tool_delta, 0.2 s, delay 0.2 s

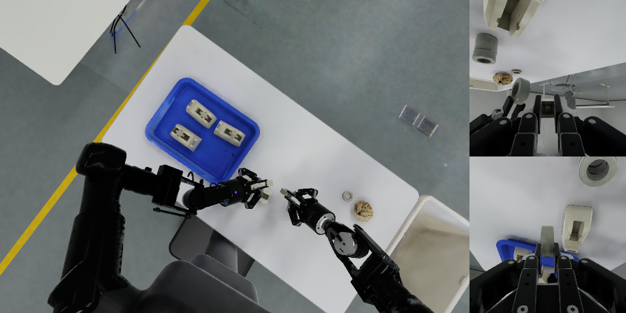R 186 859 -103, -42 83 37, -43 18 -89, 18. L 97 855 -62, 81 57 15, -18 1 98, 17. Camera 1003, 0 100 3, 100 0 0

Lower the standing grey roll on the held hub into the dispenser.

R445441505534499563482 L500500500500500500494
